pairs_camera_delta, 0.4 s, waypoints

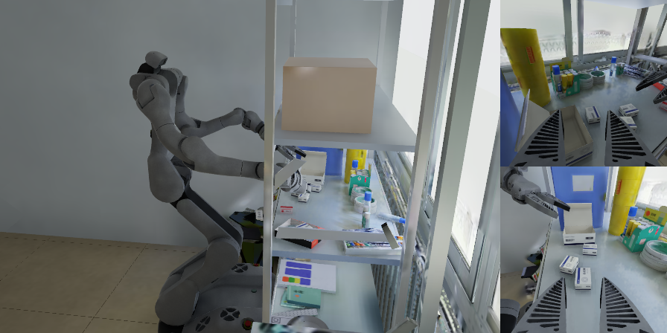R 221 101 1911, 30 21 93, 94 12 -33, 63. L 236 -46 2143, 71 58 -40, -63 27 -73, 78. Base. Camera 828, 0 -94 -34

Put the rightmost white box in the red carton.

R: position x=+17 y=+29 z=+70 rotation rx=+0.0 ry=-0.3 rz=+0.3 grip=+1 | L: position x=+0 y=+0 z=+0 rotation rx=+0.1 ry=+0.0 rz=+0.0 grip=+2 | base forward=+0 left=+0 turn_left=+0.0
